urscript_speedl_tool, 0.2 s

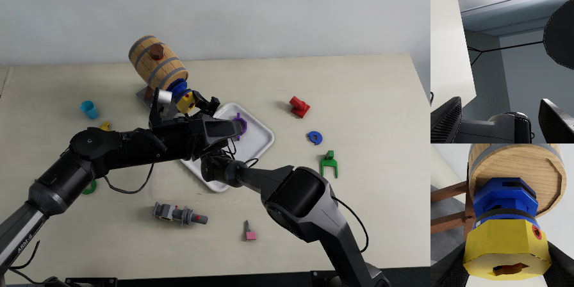R -73 721 476, -34 17 92, 61 -70 35, 62. L 18 485 255, 94 20 26, 25 -95 -18, 72. Camera 857, 0 90 44, 100 0 0

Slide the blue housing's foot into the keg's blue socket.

speedl(in_tool([0.015, -0.003, 0.031, 0.00, 0.00, 0.00]), a=5) # right
rq_move(129) # right
speedl(in_tool([0.000, 0.000, 0.000, 0.00, 0.00, 0.00]), a=5) # left
rq_move(69) # left
